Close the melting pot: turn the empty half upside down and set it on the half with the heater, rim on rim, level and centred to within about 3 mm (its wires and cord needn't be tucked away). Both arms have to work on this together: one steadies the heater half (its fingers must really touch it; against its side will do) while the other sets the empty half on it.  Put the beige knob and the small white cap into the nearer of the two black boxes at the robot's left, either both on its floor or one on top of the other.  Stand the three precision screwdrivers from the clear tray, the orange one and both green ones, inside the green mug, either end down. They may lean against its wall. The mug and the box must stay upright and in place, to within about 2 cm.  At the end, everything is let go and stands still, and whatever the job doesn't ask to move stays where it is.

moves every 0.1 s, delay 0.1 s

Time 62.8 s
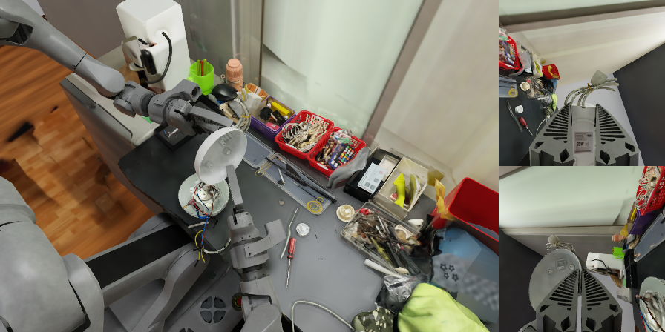C557 R483683371477467592497594533004e451675247 L488662384586484452474405485057e361609432

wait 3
R500499500500500500527
R500499500500500500527
R499502500499500500517
R499503500
R499503500
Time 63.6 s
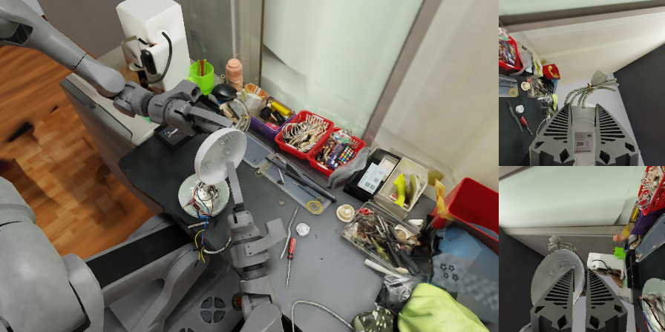C557 R483682372477466591497594534029e451675247 L487663384586484452474405485057e361609432

R499503500
R500502500
hold
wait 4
R502507486500500498540
R504514473500500496540
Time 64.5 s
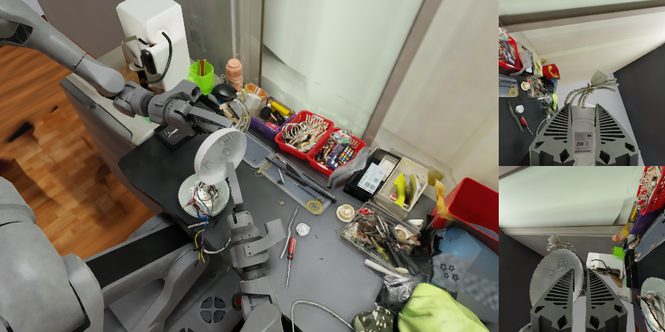C557 R483683371477467592497594533038e451675246 L487663384586484452474405485057e361609432

R506519468499501494540
R500521480497501488540
R494522490496500483540
R490519496497500480528 L500502499506503505490
R490518498497500480514 L499503497512505509490
